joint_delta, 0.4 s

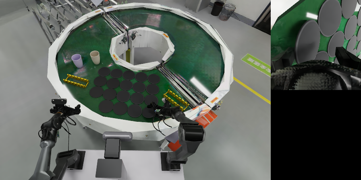R joints -3 95 -38 73 35 -26, 316 -195 68, 40 52 -75, 44 61 66, 76. L joints 12 51 -35 -19 29 25, 265 325 216, 81 1 -59, 0 100 1, 84. Camera -147 -47 1011, 56 -2 -83, 1 -100 3

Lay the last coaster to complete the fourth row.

R501463552581452422508 L500500500500500500499
